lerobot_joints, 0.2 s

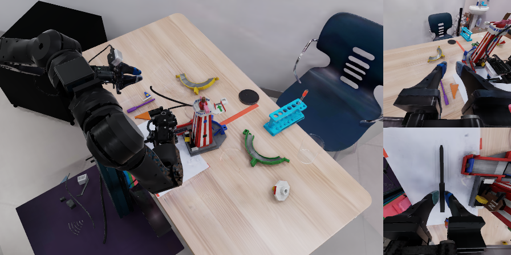R joints 23 13 -67 78 21 19 -65, 198 22 40, 4 22 -98, 97 -22 -1, 11. L joints 51 -53 -2 107 -39 -2 -23, 236 215 202, 90 -34 -27, -35 -94 0, 19. Camera -98 -572 1094, 33 47 -82, 83 -56 1
{"right_j1.pos": 23.5, "right_j2.pos": 12.5, "right_j3.pos": -66.8, "right_j4.pos": 78.3, "right_j5.pos": 21.4, "right_j6.pos": 18.7, "right_j7.pos": -65.0, "right_grip.pos": 12, "left_j1.pos": 50.8, "left_j2.pos": -52.8, "left_j3.pos": -1.9, "left_j4.pos": 107.3, "left_j5.pos": -38.9, "left_j6.pos": -2.3, "left_j7.pos": -23.0, "left_grip.pos": 21}

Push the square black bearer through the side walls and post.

{"right_j1.pos": 23.8, "right_j2.pos": 14.1, "right_j3.pos": -65.5, "right_j4.pos": 84.7, "right_j5.pos": 23.5, "right_j6.pos": 17.9, "right_j7.pos": -70.2, "right_grip.pos": 0, "left_j1.pos": 50.8, "left_j2.pos": -52.8, "left_j3.pos": -1.9, "left_j4.pos": 107.3, "left_j5.pos": -38.9, "left_j6.pos": -2.3, "left_j7.pos": -23.0, "left_grip.pos": 22}
